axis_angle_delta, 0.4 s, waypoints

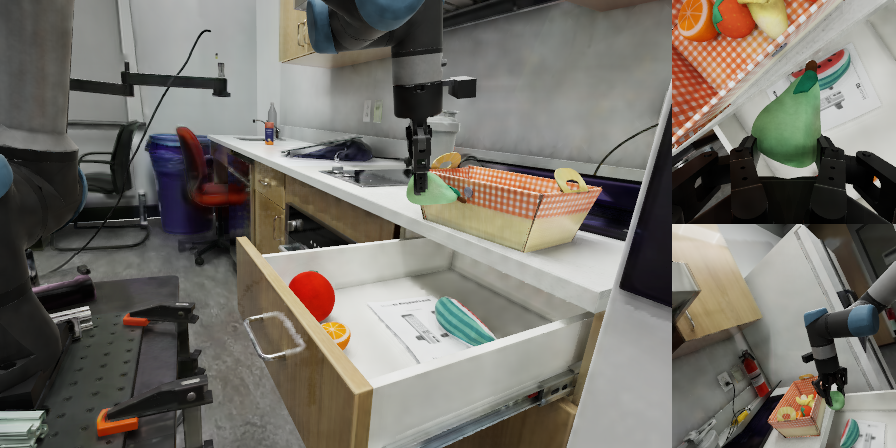R 592 63 294, 19 6 -98, -48 -87 -14, 45. Camera 223 -466 388, 37 89 -27, 93 -37 5

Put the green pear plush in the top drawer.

position: -6.6 -0.8 -17.1; rotation: -0.27 0.51 0.81 15.2; gripper: 0.5
